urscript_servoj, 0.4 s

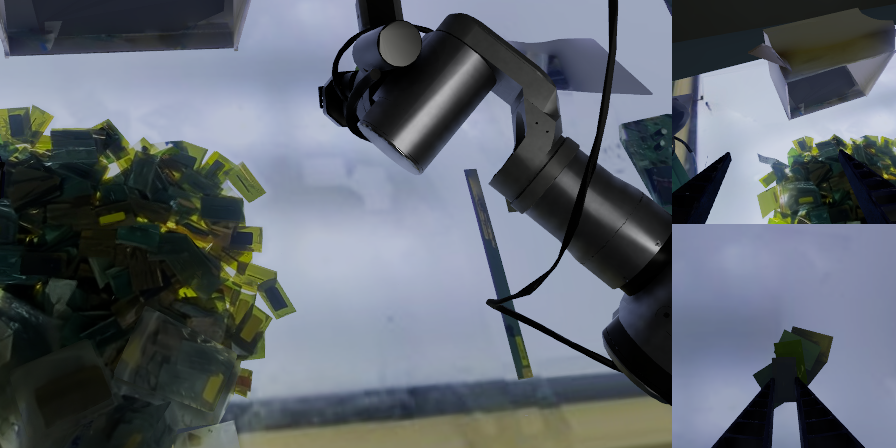R joints -59 -16 44 -58 -23 71 -45, 530 -108 18, 45 -9 -89, 1 -99 11, 20. L joints -4 29 24 -127 47 73 103, 445 320 227, 81 -21 -55, -27 -96 -3, 103. Camera 159 193 847, 26 -27 -93, -15 -96 24
servoj([-1.0256, -0.2764, 0.7599, -1.0077, -0.3972, 1.2430, -0.7877]) # right
rq_move(205) # right
servoj([-0.0644, 0.5104, 0.4269, -2.2145, 0.8274, 1.2754, 1.7927]) # left
rq_move(0) # left

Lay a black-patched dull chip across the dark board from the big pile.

servoj([-0.9530, -0.3984, 0.7386, -1.2806, -0.4314, 1.3786, -0.7749]) # right
rq_move(220) # right
